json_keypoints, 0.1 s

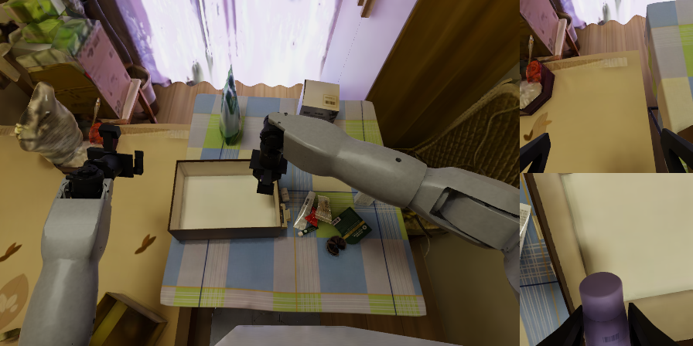R 515 28 161, -12 6 -99, 14 99 4, 34. L 563 444 215, 78 8 -62, -1 -99 -15, 89. Base. Head 0 62. Camera 159 61 860, 47 -2 -88, 1 -100 2
{"right": {"points": [529.6, 21.2, 280.2, 511.4, 1.4, 160.2, 518.8, 54.8, 162.4]}, "left": {"points": [469.4, 433.9, 288.6, 562.5, 389.5, 206.6, 564.0, 497.6, 222.5]}, "base": [0.0, 0.0, 0.000], "head": [0.000, 1.083]}

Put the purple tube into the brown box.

{"right": {"points": [526.5, 37.4, 257.6, 507.3, 20.7, 137.8, 513.4, 68.4, 139.9]}, "left": {"points": [469.4, 434.2, 288.7, 562.6, 390.2, 206.8, 564.0, 497.5, 222.6]}, "base": [-0.2, 0.0, 0.000]}
